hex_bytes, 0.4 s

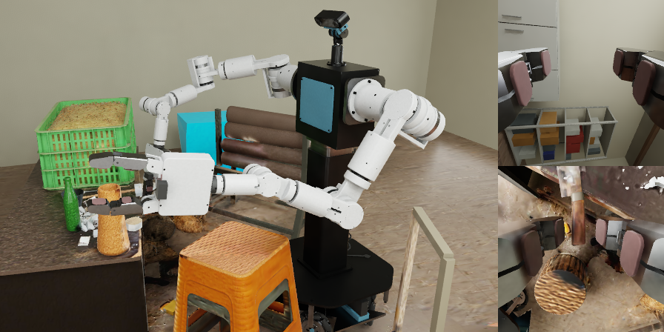R -429 914 1952, -16 98 -11, -59 -1 81, 56. L -362 428 1051, -93 -13 -34, 14 -99 0, 101. Base. Camera 926, 0 34 94, 100 0 0

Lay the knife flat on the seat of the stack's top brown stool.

7E67F99337FF7E57F3CB0800800800800800800023800800800
